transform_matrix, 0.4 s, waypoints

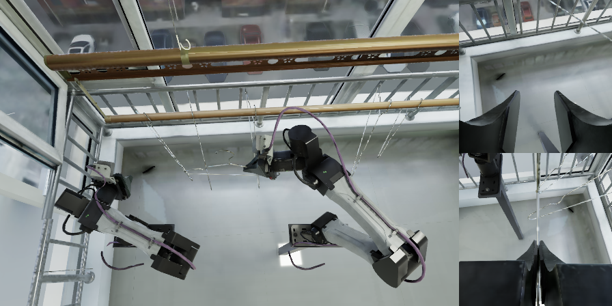R 164 -48 240, 5 94 -33, 100 -6 -3, 2. L 176 361 133, 91 -16 -38, -16 -99 4, 41. Camera -119 -6 1031, 39 1 -92, 0 -100 -1
right matrix: 0.047 0.998 0.051 0.164 0.323 -0.064 0.944 -0.048 0.945 -0.028 -0.325 0.240; gripper: 0.002
left matrix: 0.385 -0.163 0.909 0.176 -0.030 -0.986 -0.164 0.361 0.923 0.036 -0.384 0.133; gripper: 0.041

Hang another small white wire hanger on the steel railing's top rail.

right matrix: 0.004 0.999 -0.050 0.167 0.277 0.047 0.960 -0.004 0.961 -0.018 -0.277 0.246; gripper: 0.000
left matrix: 0.319 -0.366 0.874 0.180 -0.004 -0.923 -0.384 0.306 0.948 0.119 -0.296 0.170; gripper: 0.042
